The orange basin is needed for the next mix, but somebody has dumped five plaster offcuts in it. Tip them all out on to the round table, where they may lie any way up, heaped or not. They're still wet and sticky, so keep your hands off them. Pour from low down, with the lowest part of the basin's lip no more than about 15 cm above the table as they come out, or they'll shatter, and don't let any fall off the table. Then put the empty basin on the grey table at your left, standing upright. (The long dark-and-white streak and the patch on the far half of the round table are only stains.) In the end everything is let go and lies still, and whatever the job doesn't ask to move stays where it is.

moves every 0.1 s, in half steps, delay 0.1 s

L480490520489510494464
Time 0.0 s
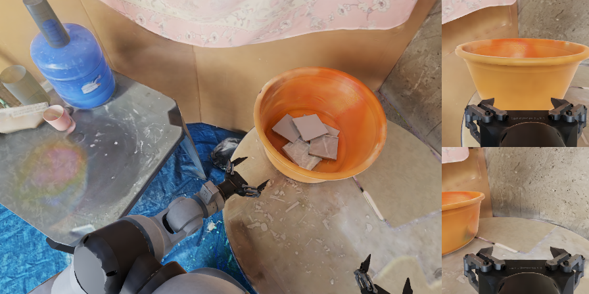C561 R615709276555524580582502443102e523690141 L533712349575526561563500423102e403685248

L462482539477520486464
L462486539489510494473
L464492538488510495492
L461486537475518487500
L461486546486510494500
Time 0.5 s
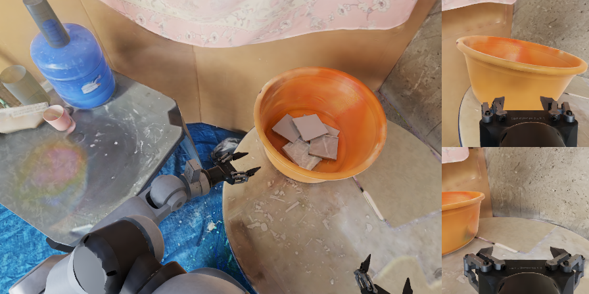C561 R615709276555524580582502443102e523690141 L527708355585527545551480416067e398683257

L463482546480504499500
L462468547466508498500
L459450566469502504500e472472589
L464454564467494511500e476466591
L480456553467490514500
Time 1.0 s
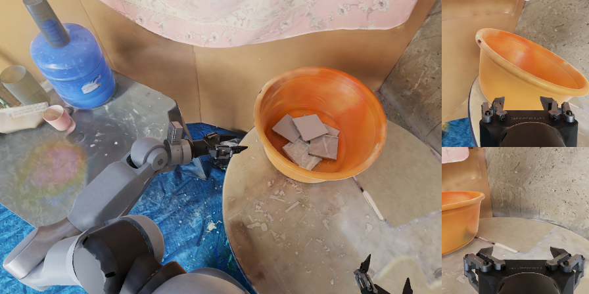C561 R615709276555524580582502443102e523690141 L518700367587536533547458422067e393677274

L491456553471486515500
L503468548473486521500e461374634
L512476546473484524500e487388630
L518484551476482524500
L522486552479482524500
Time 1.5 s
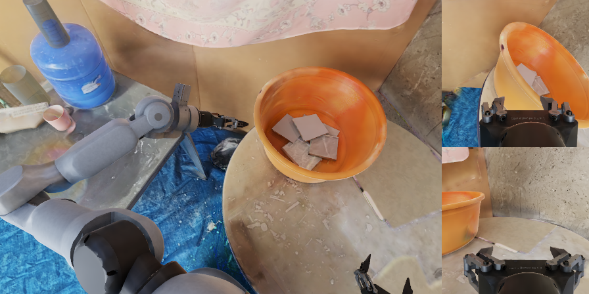C561 R615709276555524580582502443102e523690141 L518691380575558531564448444067e387653304

L525492555477484526500e544364627
L525494555479484527500e560342621
L511502539489490518500
L509504535489494518500
L512508532482492519500
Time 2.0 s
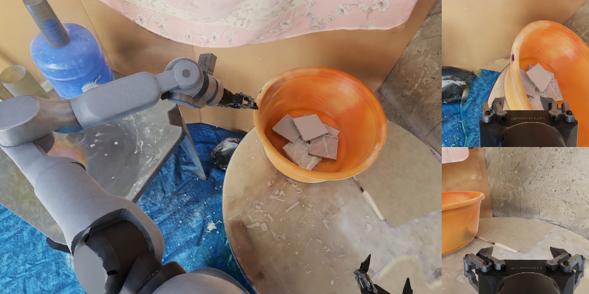C561 R615709276555524580582502443102e523690141 L524689390559576527579453461067e398625330

L516494542489492518500
L501506528494494511500
L502506520492496509500e537454521
L505506517490498509500e543450521
L507496523494498508500
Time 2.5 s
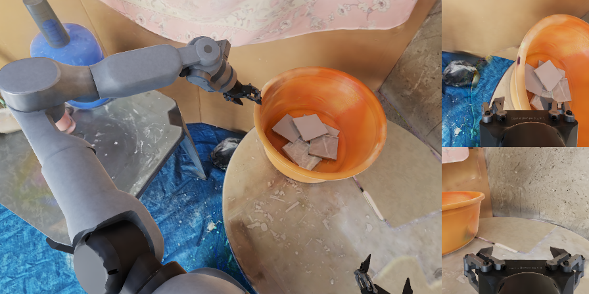C561 R615709276555524580582502443102e523690141 L527690395548585520586459469067e410610340

L503500521494498508500
L502504514492498509500
L502502517494498508500
L503502519494498508500
L501502513497498505500
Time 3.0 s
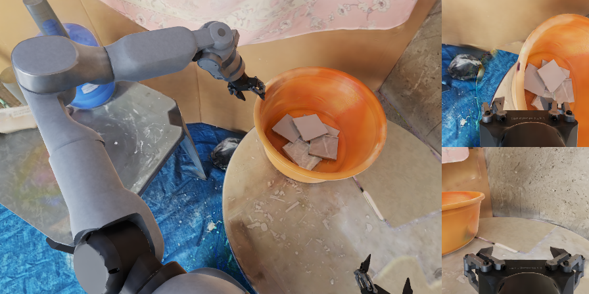C561 R615709276555524580582502443102e523690141 L529689399542590515589464472067e419602344

L502500506
hold
hold
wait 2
L507516505
L514530506
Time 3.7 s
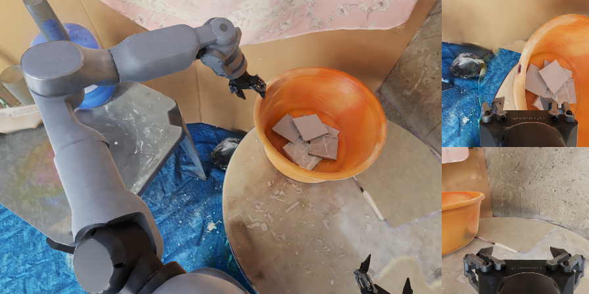C561 R615709276555524580582502443102e523690141 L530690400541590515589464473067e421606346

L523554511
L530570516
L532578517
L531578520e553522523
L527566519e544526520
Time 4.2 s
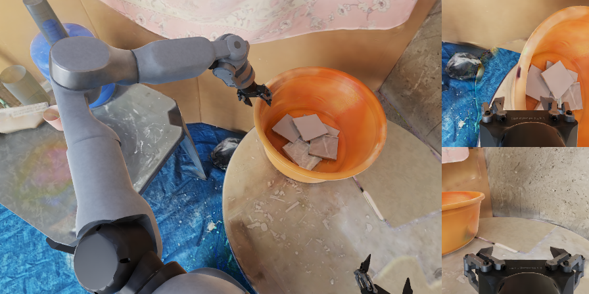C561 R615709276555524580582502443102e523690141 L537705403541590515589464473067e430607350

L523556514
L519536512
L512526508
L505512506
L503504503
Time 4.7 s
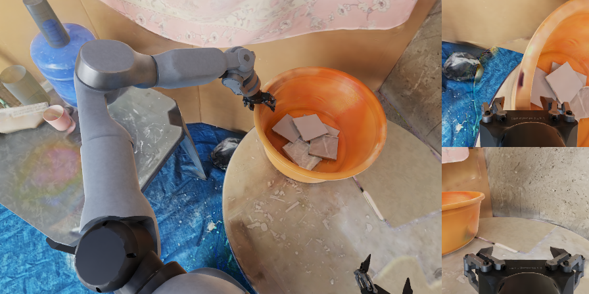C561 R615709276555524580582502443102e523690141 L542715405541590515589464473067e438611353

hold
hold
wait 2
L501502499500500500460
L500502497500500500460
L500502497500500500460
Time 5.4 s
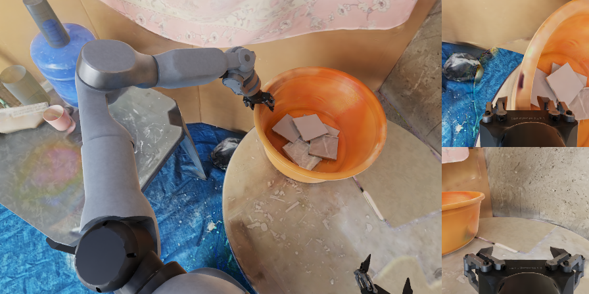C561 R615709276555524580582502443102e523690141 L542715406541590515589464473046e438611353

L500502497499500501463
L500502497499500501475
L502498496499502499488
L503494495497500497489
L503492495497500497489
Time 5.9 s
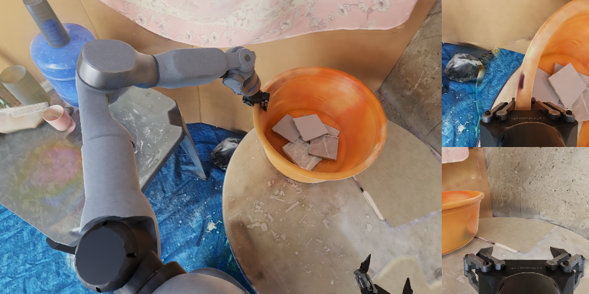C561 R615709276555524580582502443102e523690141 L541716406540591516590465473012e438611353

L503470495
L504446496
L513408491499508493490
L525378486501518489490
L530398473499530484486
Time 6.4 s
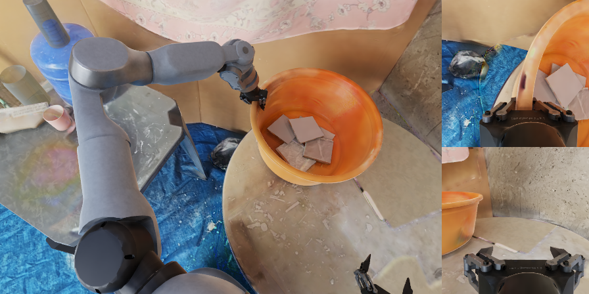C561 R615709276555524580582502443102e523690141 L538709404537592512589467469017e437606352

L532430464500538482482
L520454456499542484479e599330460
L505456463502542487478e596368460
L509450474503544492478e596406463
L522448480503542495477
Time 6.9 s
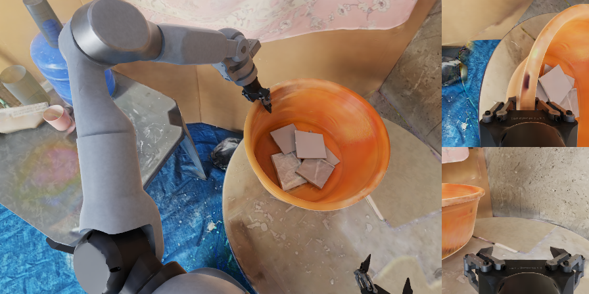C561 R615709276555524580582502443102e523690141 L540699393547588495570460441023e451581346

L539442492506540498490
L543444497507538499490e583474479
L545444500510540502490
L544444501508540500490
L549442501508538500490
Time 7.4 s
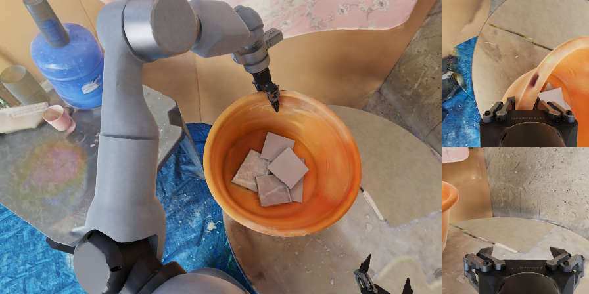C561 R615709276555524580582502443102e523690141 L545690390538591484544467416026e472573340

L557440500513538499490e578486470
L562438498514540498490e584482462
L552442502517538501490
L546446507517536501490
L554442503518538500490
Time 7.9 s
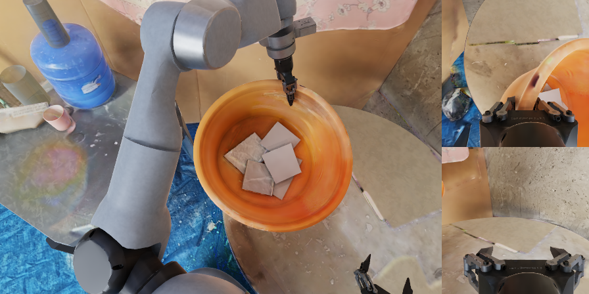C561 R615709276555524580582502443102e523690141 L556680390528595483512479403027e488572335

L558438496519538497490
L561434494522536494490
L558432493523536493490
L560428492525536491490
L559430491526534490490e484466476
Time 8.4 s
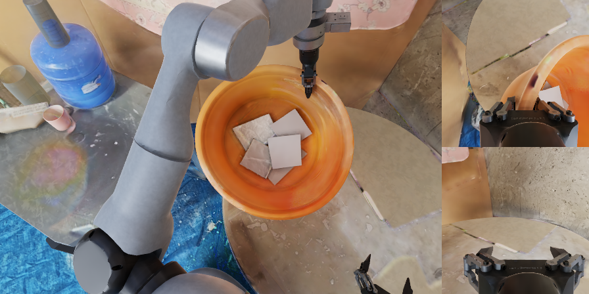C561 R615709276555524580582502443102e523690141 L568669388524597492478497402026e495569328

L557432486526532487490e470462481
L561432478525532483476
L558434478528530483477
L554436476529528482479
L551440473528528480481e446464487
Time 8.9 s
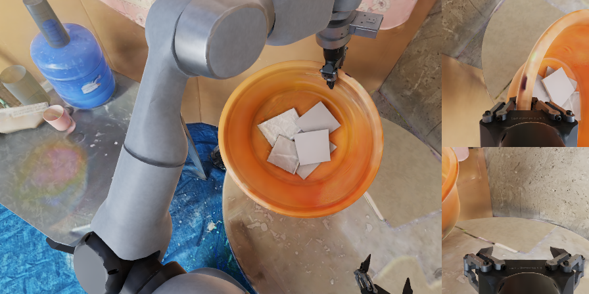C561 R615709276555524580582502443102e523690141 L581657386534594508453524415018e491560322

L548446470528526478484e434470498
L549448467527524473484
L550444460527524473484
L549442462529524472490
L545442463529522469490e438486502
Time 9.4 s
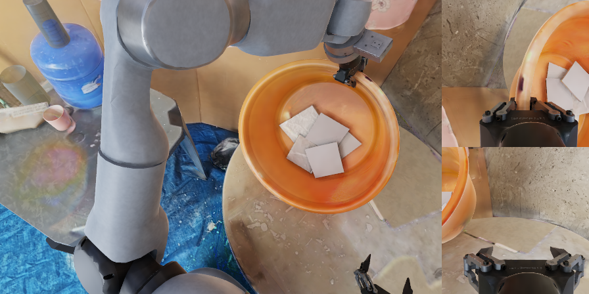C561 R615709276555524580582502443102e523690141 L593648378553582520443552437017e480553319

L540444461527518468490e434494510
L541444456526516466490
L542442451528518465490
L532444461525514467490
L520450469520510471490
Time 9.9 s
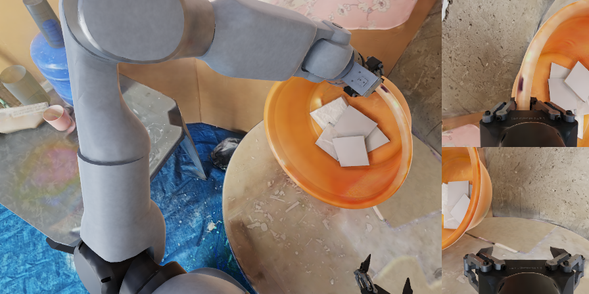C561 R615709276555524580582502443102e523690141 L601641369575560527451578461017e470551319

L514456480514508477490e470504508
L511458488511504482490e474506510
L510462496506502486490
L514462501505500490490
L515458505505500490490
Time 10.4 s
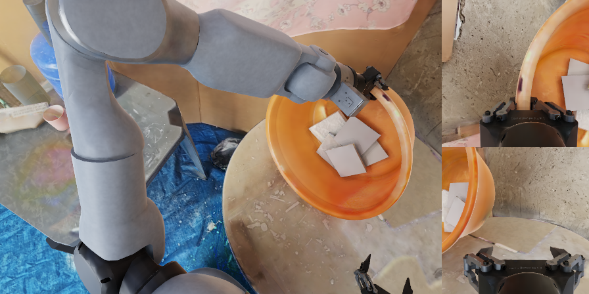C561 R615709276555524580582502443102e523690141 L602639365582550528458585470019e465552321

L512460505503500492490
L512460505503500492490
L512462505503500492490
L511466506503500492490
L507476505
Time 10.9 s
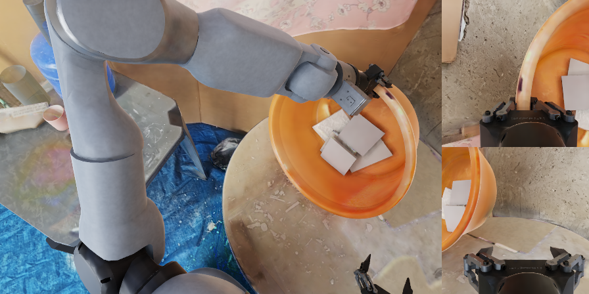C561 R615709276555524580582502443102e523690141 L603636365583548528460587470019e465552321

L501490501
hold
hold
hold
hold
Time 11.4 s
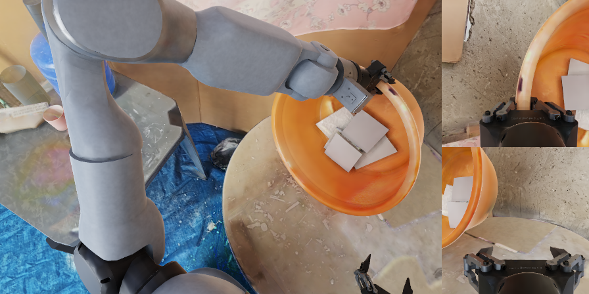C561 R615709276555524580582502443102e523690141 L604634365584546529461588471019e464552321

L488492487503502495490
L476486473506504489490
L460478455510506478490
L448478442511508474490
L445480439512508471490
L451484442513508472490e443526524
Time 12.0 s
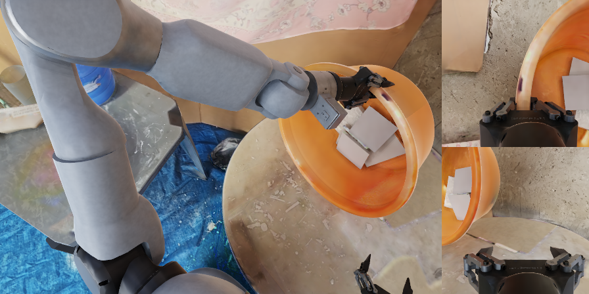C561 R615709276555524580582502443102e523690141 L596627357592528528477595481019e453553322

L459490454513506472490e461534535
L464498460512506471490
L474498467513506470490
L480500475513504470490
L485516484513502472490
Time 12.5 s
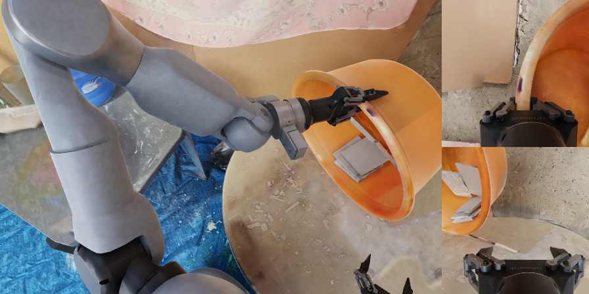C561 R615709276555524580582502443102e523690141 L588621347597497524504600495019e448561330

L489526488513502472490
L495514491515502468490
L499512496515500468490
L500524497514500474490e536600562
L502530496514500477490e522608558
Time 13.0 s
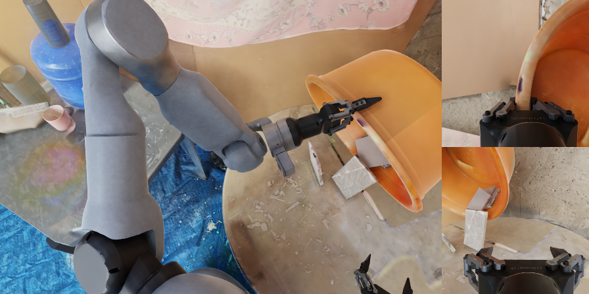C561 R615709276555524580582502443102e523690141 L586623345592468521531595508019e460577344

L508530506510500478490
L518526508510500481490
L536522513506500489490e526572523
L550516520505500493490e514568519
L555510529
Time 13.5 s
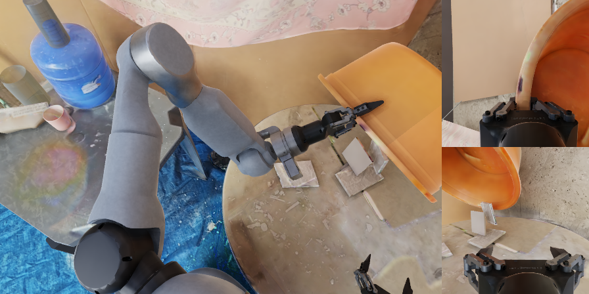C561 R615709276555524580582502443102e523690141 L591627348585451517547587516019e467597353

L557516527501500499490
L551516519e521546508
L544516517501500499490e511552509
L527516516
L522516507
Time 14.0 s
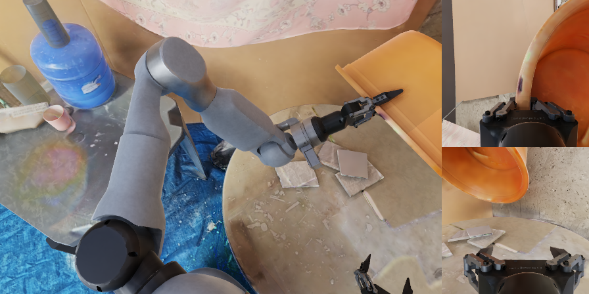C561 R615709276555524580582502443102e523690141 L602626355583446516551584518019e472607355

L513518494
L506520492e496518504
L503520492e493518504
L500520494
L502518493
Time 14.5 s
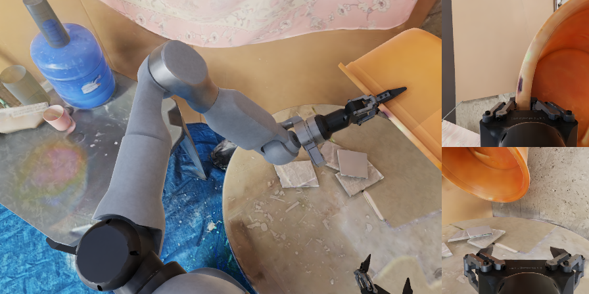C561 R615709276555524580582502443102e523690141 L604626356583446516551584518019e472609355

L503518492
L503514492
L502510493
L500506497
hold
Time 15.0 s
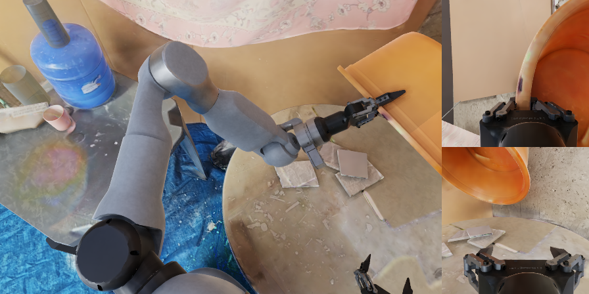C561 R615709276555524580582502443102e523690141 L604628355583447516550585518019e472610355

hold
hold
L498488507497500505490
L496474514491500511490
L489446526485498516490
L487432530480498523490
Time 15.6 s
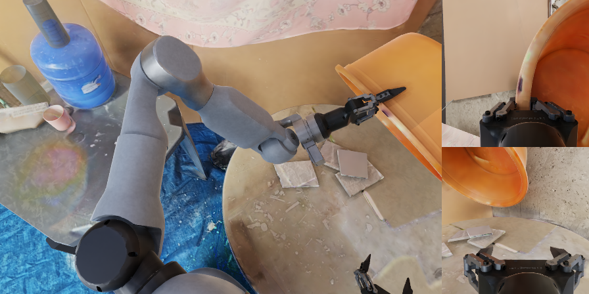C561 R615709276555524580582502443102e523690141 L604626357587454519544589514019e466605354

L478420538476498530490
L472416541471498534490e375426464
L462428545471492537490e382444461
L456444544472488535490
L446460545474486534490
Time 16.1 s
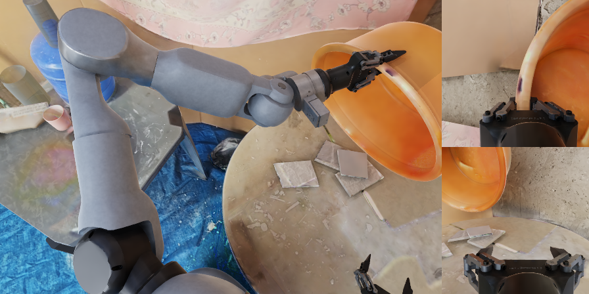C561 R615709276555524580582502443102e523690141 L598612369595490531513599492019e441588347

L440470550474482534490
L423488558474476531490
L411498563474472528490
L396512566473468527490
L390518560474466525490
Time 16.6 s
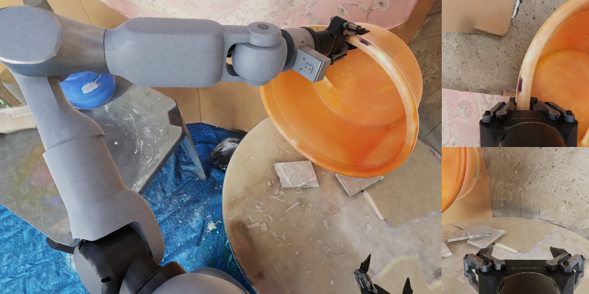C561 R615709276555524580582502443102e523690141 L579611382584528547487594467019e426581338

L382526557475464520490e460476461
L379532551474464515490e463474458
L374536548474464515490
L374538542474464513490
L374538540475464509490e478430421
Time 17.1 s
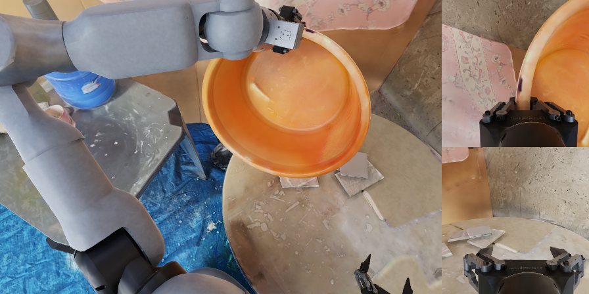C561 R615709276555524580582502443102e523690141 L548620395559554560486580441019e416575328

L369536539478464509490
L366538536477464507490
L367544531474464504490e495450432
L368542526476464503490e498456435
L365540526477464502490
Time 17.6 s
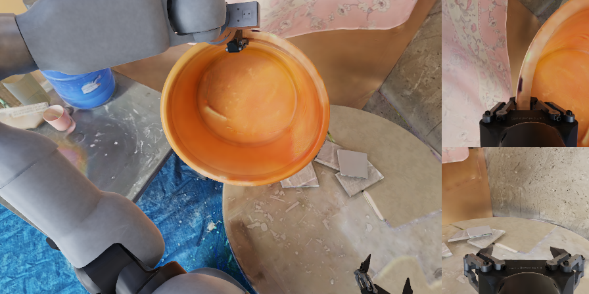C561 R615709276555524580582502443102e523690141 L515631403535571561503564424019e413562311

L366542521475464499490
L367544516476462497490e504472456
L366542512478462496490e510472457
L366542509478464496490
L365546505478462493490
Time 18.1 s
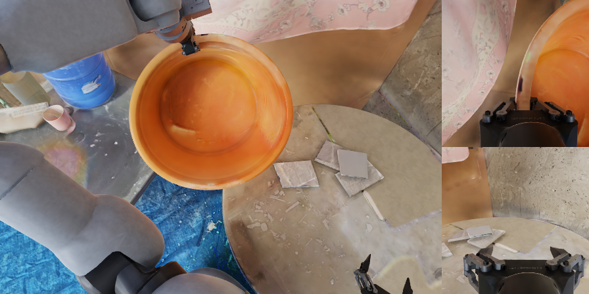C561 R615709276555524580582502443102e523690141 L482642407517583554530548417019e412556300

L368546502479462489490e500490476
L367544498479462489490e504488478
L370544493479462489490
L366544491481460488490
L373548484481460482490e503496495
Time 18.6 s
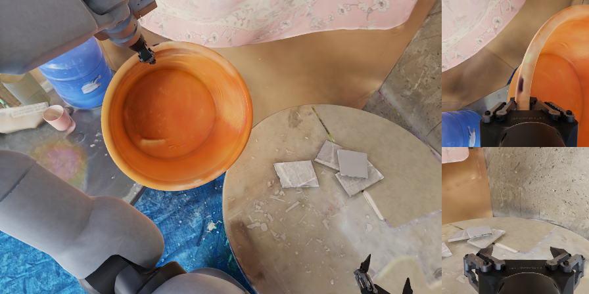C561 R615709276555524580582502443102e523690141 L448654406508590542559530425017e411556296

L375552477481460482490e513490496
L368548475483460483490
L368550473484458482490
L377552470486458478490e498506513
L380552465486458478490e506502519
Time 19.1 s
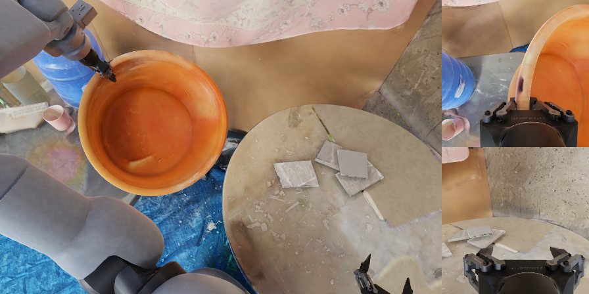C561 R615709276555524580582502443102e523690141 L416668400510595530585508448017e408558295

L375552462487458479490
L375554459490456480490
L382552458491456478490e487524528
L385554455491456478490e496524538
L380556452491456481490
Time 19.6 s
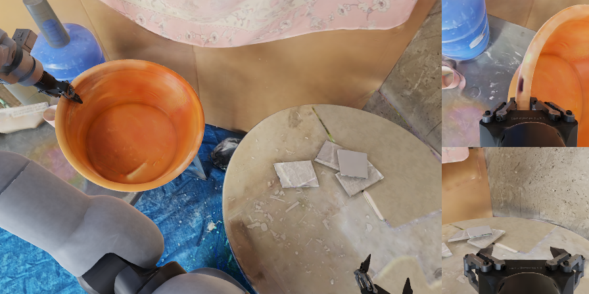C561 R615709276555524580582502443102e523690141 L387682389517595525598487484017e405563300

L388550455494460484490
L406542463497464484490e485540535
L428532473498470486490e499532544
L434528474498476491490
L451516482498484494490
